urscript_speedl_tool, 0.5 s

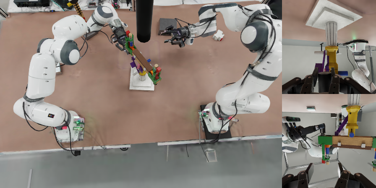R 146 871 646, -92 -15 -36, 36 3 -93, 54. L -78 950 590, 46 28 -84, 88 0 48, 28. Camera 1164, 0 96 29, 100 0 0

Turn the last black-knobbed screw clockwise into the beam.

speedl(in_tool([0.000, 0.000, 0.000, 0.00, 0.00, 0.00]), a=5) # right
rq_move(90) # right
speedl(in_tool([-0.001, 0.002, 0.001, -0.62, -0.02, -0.17]), a=5) # left
rq_move(255) # left
